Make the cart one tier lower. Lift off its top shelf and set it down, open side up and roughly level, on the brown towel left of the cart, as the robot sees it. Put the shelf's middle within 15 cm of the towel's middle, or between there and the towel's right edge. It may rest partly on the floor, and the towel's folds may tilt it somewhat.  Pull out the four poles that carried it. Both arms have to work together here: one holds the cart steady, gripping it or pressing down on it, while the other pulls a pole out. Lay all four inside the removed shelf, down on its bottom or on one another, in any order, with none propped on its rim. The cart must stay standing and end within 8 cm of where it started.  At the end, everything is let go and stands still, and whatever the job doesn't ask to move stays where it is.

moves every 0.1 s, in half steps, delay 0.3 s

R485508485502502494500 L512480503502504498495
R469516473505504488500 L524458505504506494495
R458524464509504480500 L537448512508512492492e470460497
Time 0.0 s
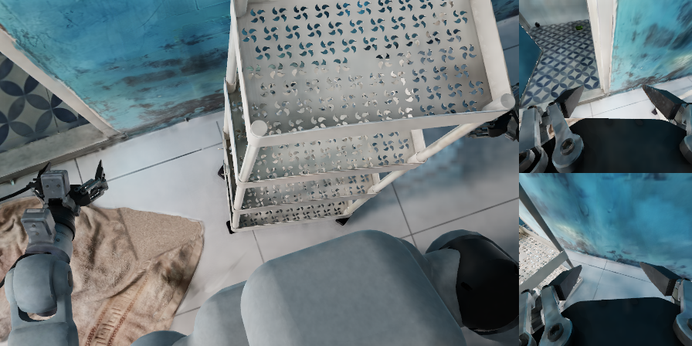C581 R603770336448559562577502564102e632717198 L405771303495560580600501506101e420724153

R460526466513504473500 L547450516510514490494e458448498
R464524462513502473500 L547458516508516490493
R466522460513500475500 L549458516510518490495
R470520459511500474500 L547454518510518490494e468466509
R470520455511500476500 L545454520510518490500e461460512
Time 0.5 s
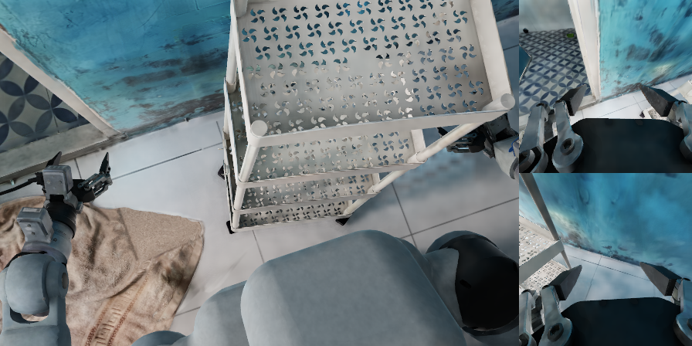C581 R598775329462562568579483559102e624716188 L414761306506555584600493497093e415718152

R470518451511498478500 L545456516510520492495
R470520447509496480500e482436461 L545458514508518492500
R471516443511494480500e495422470 L543452516508518492495
R469520434509492480500 L545446518510520492500e467474522
R469520430509490484500 L541444516512520495495e465470522
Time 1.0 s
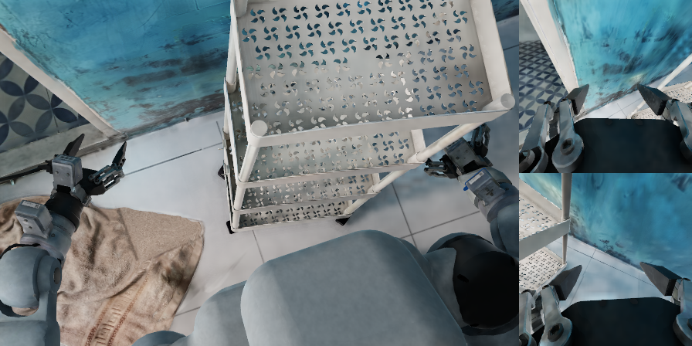C581 R592780319476561576572459556102e613708176 L427750310525545586597486479085e409712155

R469516432509490484500e503424486 L541450512508520494500
R471516429509490484500e520420499 L542448510508520494495
R465518424507486486500 L539442512510520496500
R467518426509486488500 L538442510508518496495
R469514430509486488500e518450509 L538442508508518496500
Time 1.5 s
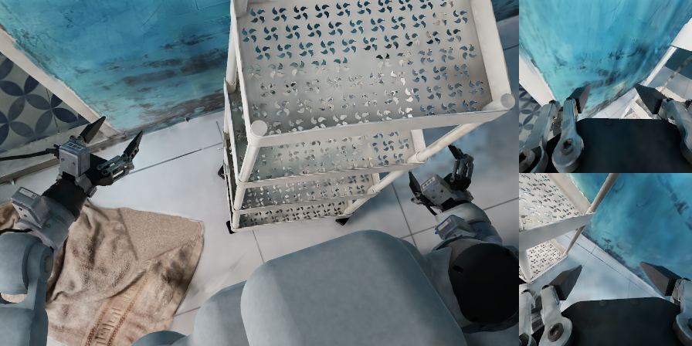C581 R585783303480555581556439555102e611690170 L440735313545535582589481459078e401707161

R469514430508484490500e535452520 L538440506508520498500
R463514430508480490500 L536438506508520498500
R463512432510480490500 L534438504508518500495
R463508438512480491500e521486515 L534438504508518500495
R461508444514480491500e533494522 L534436502506518500494
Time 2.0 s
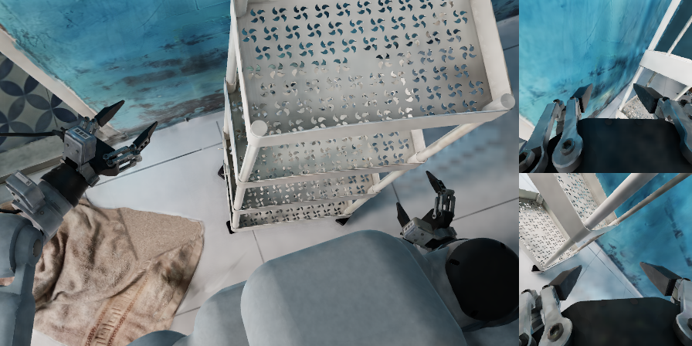C581 R577784289474550583542428556102e614679171 L449722314558529576581481445074e395703168

R457508444514478491500 L532436499506518502500
R454506452518476491500 L530436497506518502500
R452506458520474491500 L528436497506518504500
R447504470522474491500e525532517 L528436495506518504495
R443502475522474491500e527538521 L528434495506516504495
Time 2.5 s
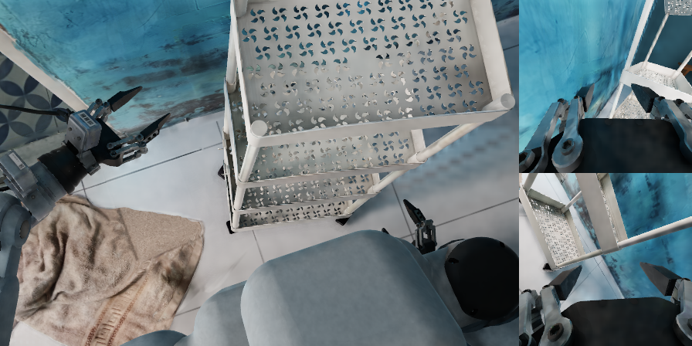C581 R565784274461539583522416550102e618678173 L459705313572524565569485430067e389694176

R437502487524474491500 L526434493506516504494
R438502497526476491500 L526434491506516506500
R438500509526480491500 L524436491506516506495
R437502517522484493500 L525434489504516506500
R441502519516490497500e501554512 L525434489504514508495
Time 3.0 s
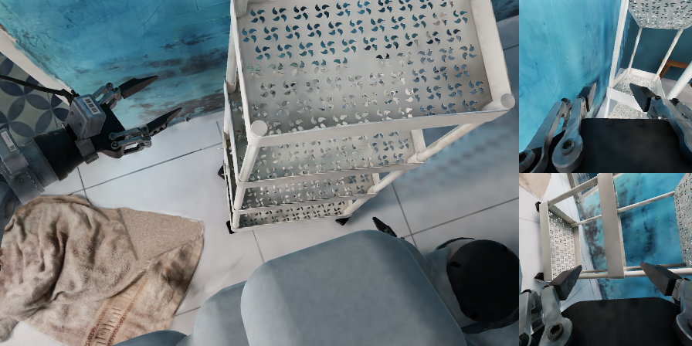C581 R552784270446527580506407535102e621685176 L466691311580524556559489420062e385683183

R445504517510494498500e501546512 L525434489504514508500
R466502508 L525434485504516508495
R488500503 L523436485504514510500
L523434483504514510495
L523434481504514510500
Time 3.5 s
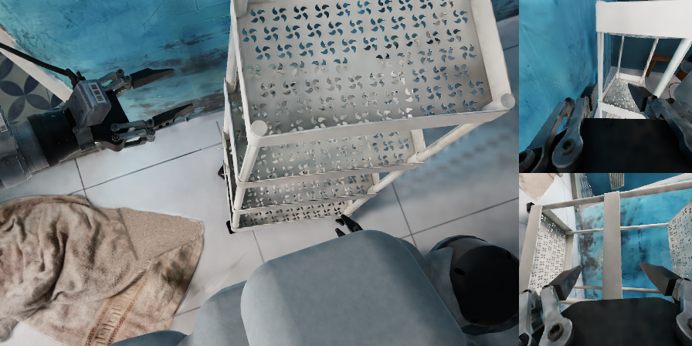C581 R537784273438517576499402521102e621698178 L474673307586528543546494411055e383668191

L523436481503514512495
L525436479501514512500
L525436479501512512494
L525436477501512514500
L529438473501512514495e530424509
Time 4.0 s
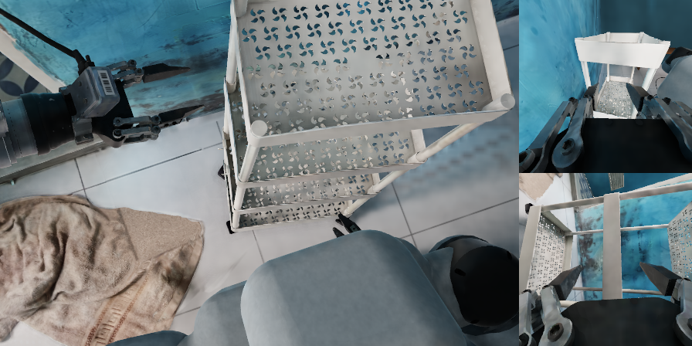C581 R537785273438517576498402521102e621699178 L479660302588535533535499406049e385655196

L531440473501512516500e536420506
L531448471499510518500
L533450470497510518500
Re508500506 L544458466497512518500
Re508500506 L550464468497510520500e560420499
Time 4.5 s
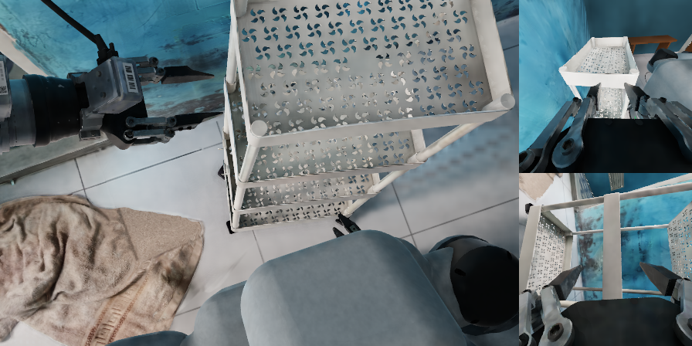C581 R537785273438517576498402521102e621699178 L487645295586546522524502403043e392638200

L557482471495508520500e566420493
L559496475495504520500
L559514483493502516500
L561518487495502512500
L538516492498500506500e549460488
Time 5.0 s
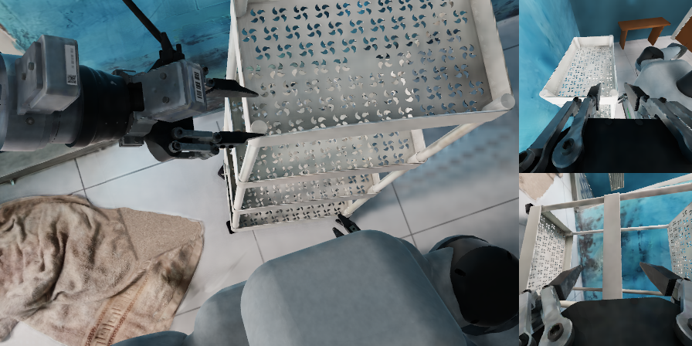C581 R537785273438517576498402521102e622699179 L500638287579561512515501401042e404621201

L532514495498500504500e551460482
L528518503498498504500
L532520501498500506500
L526514499e534476496
L522508501e536476492
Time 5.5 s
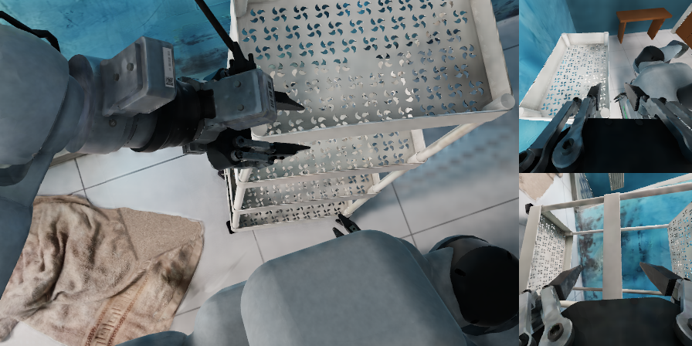C581 R537785273438517576498402521102e622699179 L511641285575566509514498401042e415611201

L516508505498498502500
L514506503
L512504503
L512504503e526486491
L512506503e531484489
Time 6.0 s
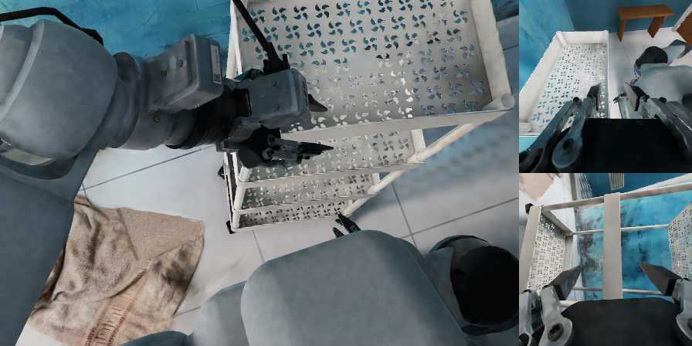C581 R537785273438517576498402521102e622699179 L517644285573568508514497401042e422606201

L508506502
L508504500
L504502500
hold
hold
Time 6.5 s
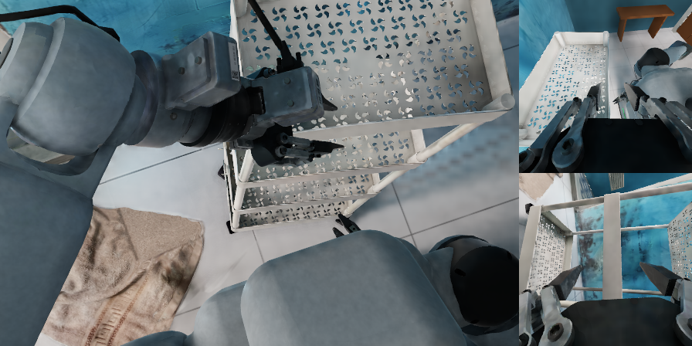C581 R537785273438517576498402521102e622699179 L520645286573568508514496401042e426603200

hold
R485502519500500500492 L518514503500500500495
R470504539500500500492 L536530506500500500495
R459502554502500500485 L546544506500502502492
R455502556502500502489 L548548506498502502494
R458500552502500502486 L546544506498502500493e535482518
R464500544500502502491 L538538504498500500495e533484514
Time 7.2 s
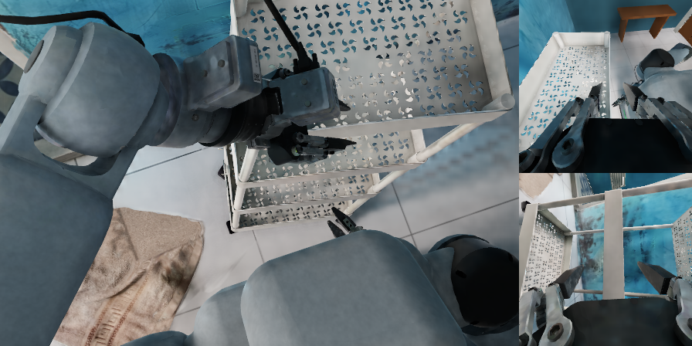C581 R533786279438518576497402521092e621704180 L526649287573568509515497401037e429601202

R479498527500500500494e503526514 L518526505
R490498510500500500460e509510512 L506510500500500502469
R496500500500500500460 L502502500500502500469
R498500498500500500460 L500500500500500500479
R500500500500500500460
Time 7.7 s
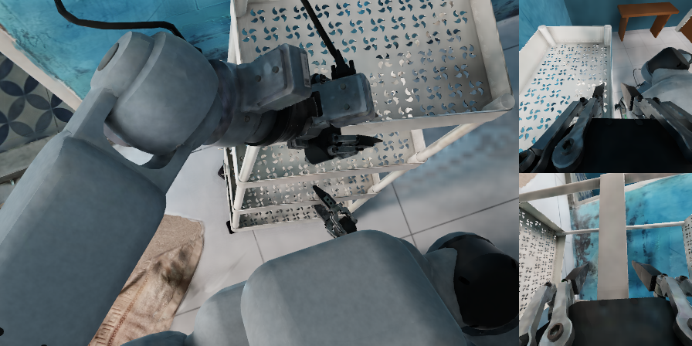C581 R526786288438518577498402521074e619712182 L534656288573568508515496401025e434599205

R502502500500500500460
R500502500500500500460
R500500500500500500460
L502486500
L504474500
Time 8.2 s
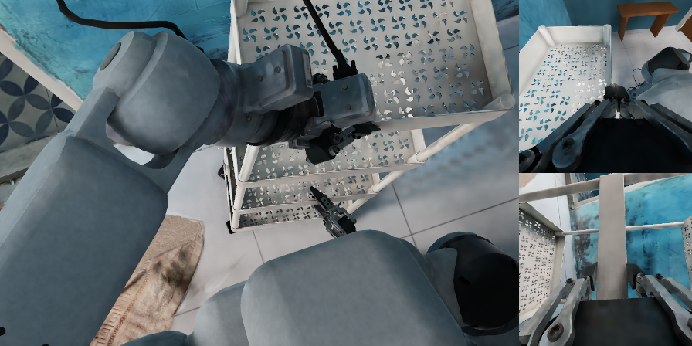C581 R525786288438517577498402521045e619713182 L534656289573568508514497401002e435599205

L504468500
L504474500
L504478502
L504480500e518494493
L504480502e520492491
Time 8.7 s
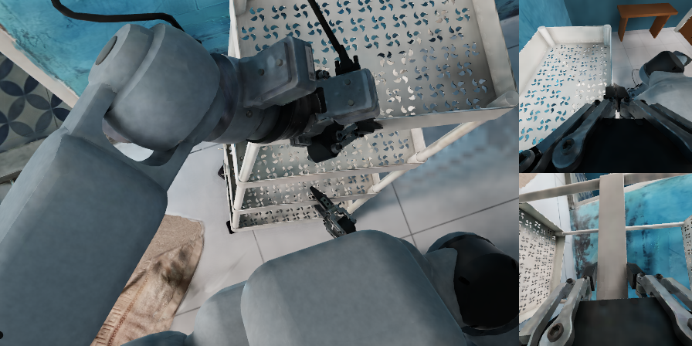C581 R525786288438517577498402521045e619713182 L534652288573568508515496401002e436598205

L502482504
Re510502508 L502482504
Re510502508 L504482502
L504484502
L502490502
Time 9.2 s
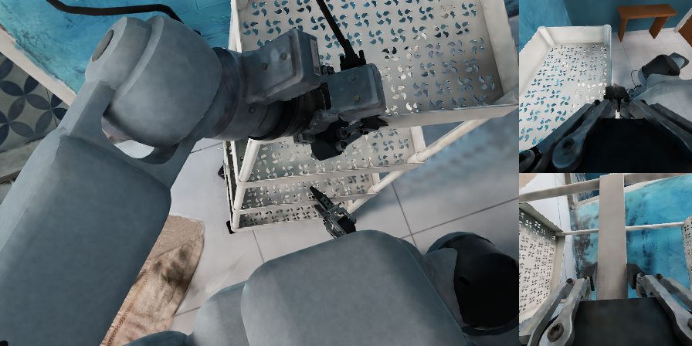C581 R525786288438517577498402521045e619713182 L534649288573568508514496401002e438598204

L502494500
L502496500
L502496500
L502496500
L502496500
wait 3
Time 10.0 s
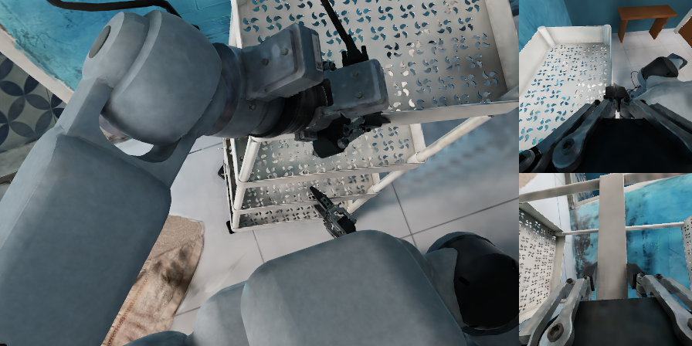C581 R525786288438517577498402521045e620713183 L535647288573568508515496401002e438598203

hold
L472492495502496496498
L445482487502492494498
L438482489500490494498
L438488493500486492498
L432488495503482488498
L430486497505480488498e469534434
L430492497503480488498e477536431
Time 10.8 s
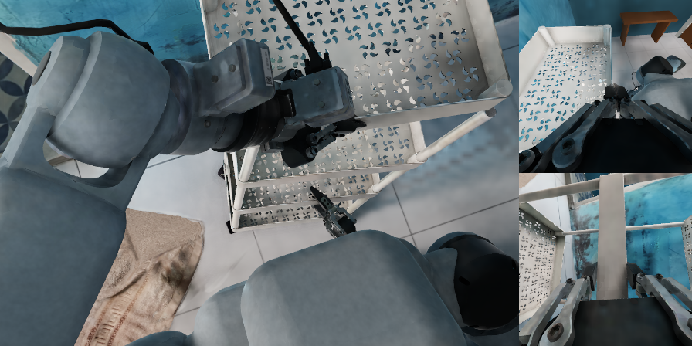C581 R525786288438517577498402521045e620713183 L524643286575564514520497402002e431602194

L426494497503478486498
L428496499503478486498
L430502497503478488498
L426508495503476488498e491548430
L430510495503478488498e503542430
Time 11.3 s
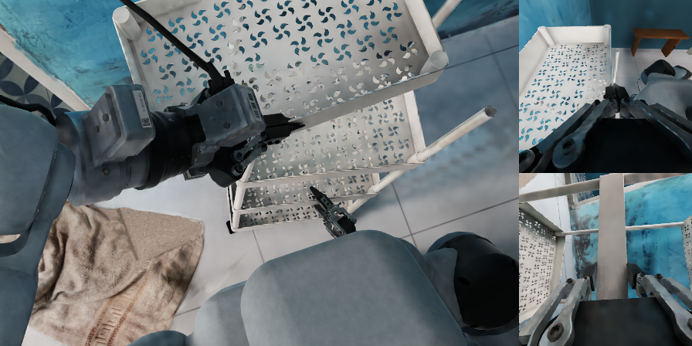C581 R525786288438517577498402521045e620713183 L507640286578554530537497407002e423612179

L430514495502478490498
L428520493502478490498
L434522491502478490498
L436528489502480490498e527536439
L437534487500480492498e545526438
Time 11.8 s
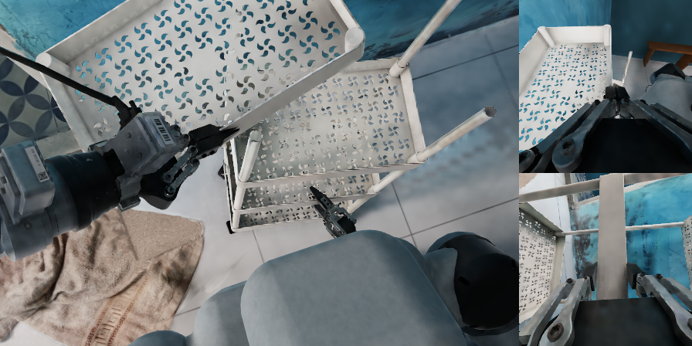C581 R525786288438517577498402521045e620713183 L491642285576547545553496415002e420623165

L438534491498480494498
L444536489500484494498
L443544487500484496498e538524456
L447542487500484494498e548514458
L447548486498484496498
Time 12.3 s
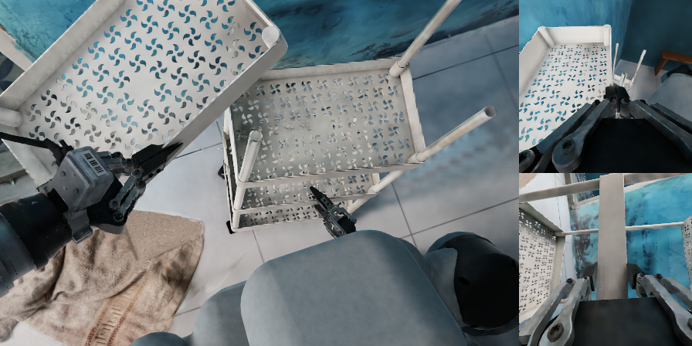C581 R525786288438517577498402521045e620713183 L475648283570541558566493425002e424633151

L449552484498484496498
L455550484498486496498
L457554482498488498498
L457558482498488498498
L461556482498488498498
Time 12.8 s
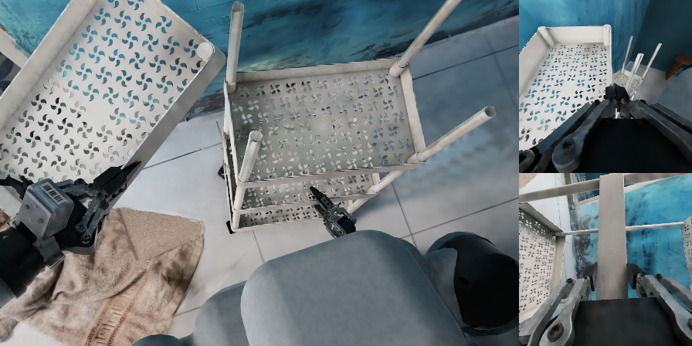C581 R525786288438517577498402521045e620713183 L462659279562540567575492435002e432639142

L465556482498490498498
L465560480498490500498
L467560480498490500498
L471560481498490500498
L473564481496492500498
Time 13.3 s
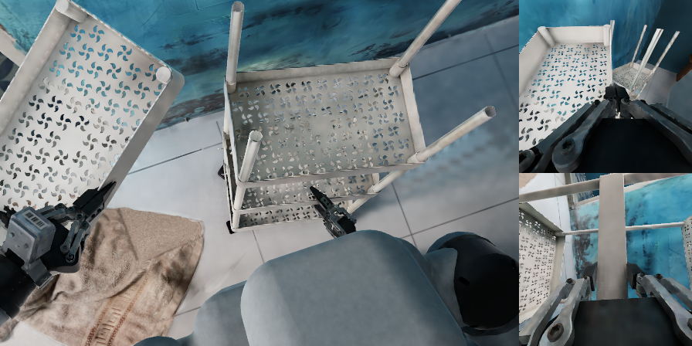C581 R525786288438517577498402521045e620713183 L450675275554541573582492444002e440644136

L473562481496492500498
L473562481498492500498
L475566481498492500498
L479564481496492500498
L481564481496492500498
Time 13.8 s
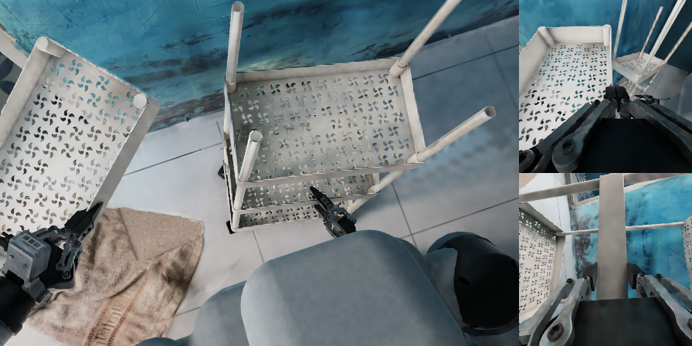C581 R525786288438517577498402521045e620713183 L442690270548543576586493450002e445646134

L479566481498492502498
L481564481498494500498
L485564479496494500498
L483568479496492502498
L485566481496494502498
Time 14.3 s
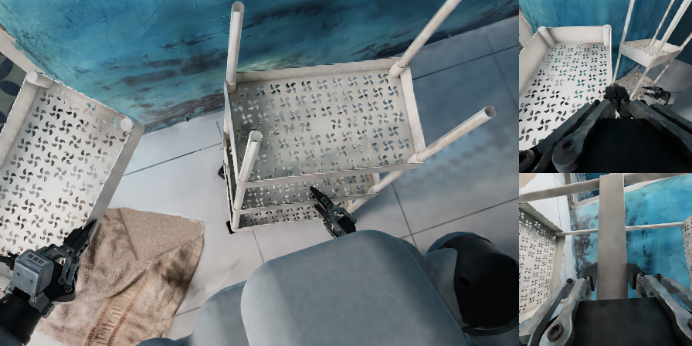C581 R525786288438517577498402521045e620713183 L436706265542546578589494455002e447647133

L489566481496494500498e490492506
L489568481496494500498
L489570477496494500498
L491570480496494502498
L491570480496494502498
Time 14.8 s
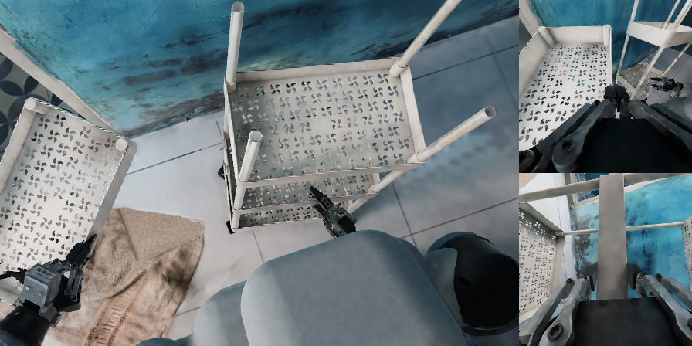C581 R525786288438517577498402521045e620713183 L432723260536549579592495460002e446647133

L493566482496496502498
L493568480496496502498e472500509
L495570480498494502498e469500511
L497570478496494500498
L497570478496494500498
